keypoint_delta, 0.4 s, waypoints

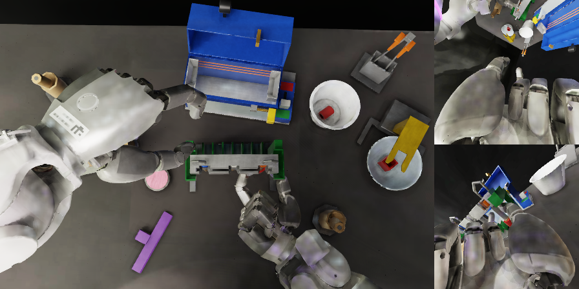R 79 759 78, -3 -32 95, 100 1 4, 21, tips -51 -72 198, -47 -99 197, -29 -70 100, -9 -76 95, 9 -85 85. L -35 478 97, 58 81 4, 22 -20 96, 28, tips -46 78 194, -44 113 193, -23 78 97, -4 79 91, 17 85 83. Camera 866, -1 99 16, 100 1 0

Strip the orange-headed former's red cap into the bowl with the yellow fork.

R498499513500500500509500499i500501500 L500500500501499504499501496t500501500i500499500m500500500r500500500
